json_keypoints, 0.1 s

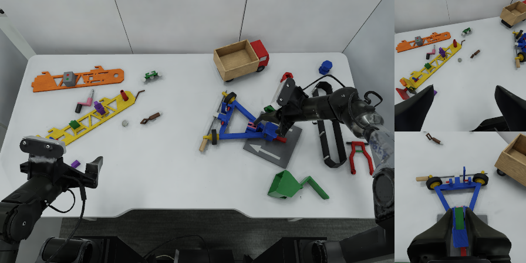R 364 -183 144, 28 60 -75, 90 -43 -1, 17. L 195 272 258, 70 -11 -71, -19 -98 -3, 90. Camera 2 -3 847, 40 2 -92, 1 -100 -2
{"right": {"points": [330.2, -255.5, 233.3, 347.3, -175.1, 143.9, 380.7, -191.1, 143.6]}, "left": {"points": [111.7, 284.8, 343.7, 185.0, 217.9, 256.7, 205.4, 325.7, 260.3]}}

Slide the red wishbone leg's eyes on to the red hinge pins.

{"right": {"points": [330.1, -256.9, 235.9, 347.8, -176.5, 146.7, 381.2, -192.7, 146.4]}, "left": {"points": [111.7, 284.9, 343.6, 184.9, 218.0, 256.7, 205.4, 325.6, 260.3]}}
